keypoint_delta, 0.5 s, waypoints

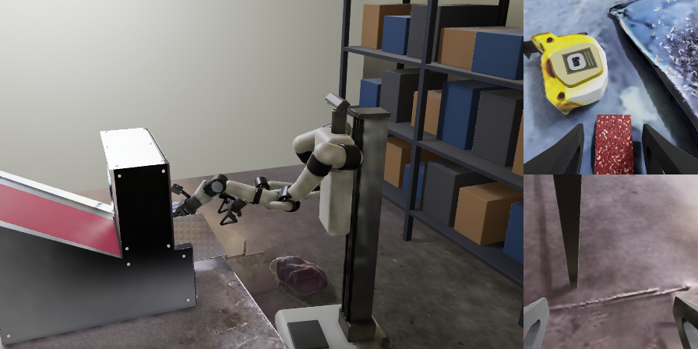R -186 988 2129, -76 65 -1, -18 -20 96, 89. L -354 874 1885, -77 63 7, 8 0 100, 41. Base. Camera 891, 0 34 94, 100 0 0

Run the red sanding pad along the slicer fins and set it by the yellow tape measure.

R500500500499499504501501496 L510470498502502504502501495 B500500500
